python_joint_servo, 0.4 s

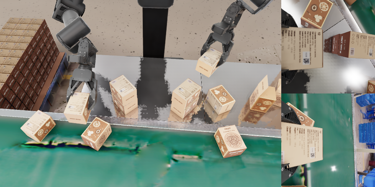R joints -9 -38 14 -115 -64 43 -42, 557 -266 141, 82 -3 -58, -4 -100 -1, 70. L joints -16 109 -42 -148 94 34 17, 260 271 150, 31 -24 -92, -58 -81 2, 70. Camera 1001 39 859, -60 -7 -80, -10 99 -2
right.servo_j([-0.153, -0.667, 0.240, -2.010, -1.124, 0.759, -0.735])
right.gripper.move(0.070)
left.servo_j([-0.287, 1.896, -0.727, -2.587, 1.644, 0.600, 0.305])
left.gripper.move(0.070)

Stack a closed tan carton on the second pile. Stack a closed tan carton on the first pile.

right.servo_j([-0.059, -0.973, 0.179, -2.292, -1.200, 0.827, -0.352])
right.gripper.move(0.062)
left.servo_j([-0.504, 1.248, -0.385, -2.319, 2.064, 1.336, 0.733])
left.gripper.move(0.064)
